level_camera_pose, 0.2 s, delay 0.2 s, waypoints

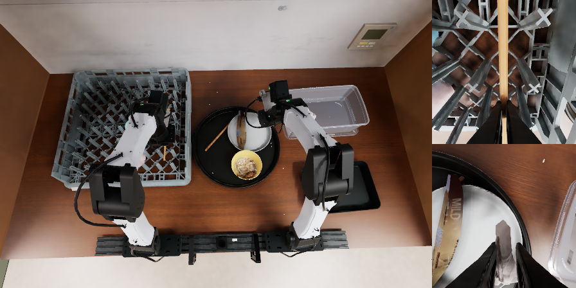R 205 835 431, -9 94 34, 96 -2 29, 22. L -190 815 321, -2 100 3, 100 1 4, 6. Camera 919, 0 93 36, 100 0 0
R551709358491594534596498529022 L452704330498600503600501504006

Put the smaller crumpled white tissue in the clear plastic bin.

R578682367499585553598491516000 L453709330500600499600500505000
